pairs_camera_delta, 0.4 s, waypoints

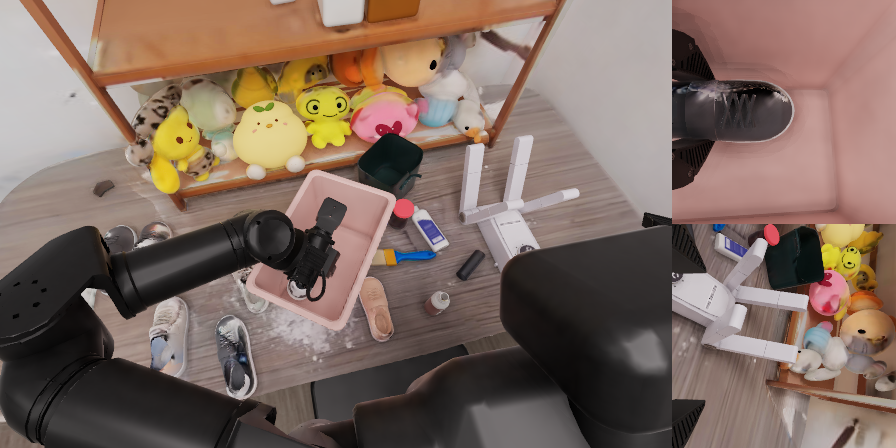R 598 -41 596, -47 -31 83, 83 -48 29, 108. L -59 96 758, -14 20 97, 89 46 3, 52. Camera 781, 0 -47 -88

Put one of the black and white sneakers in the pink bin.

L: position x=+0 y=+4 z=+8 rotation rx=+0.3 ry=-0.1 rz=+0.0 grip=+11
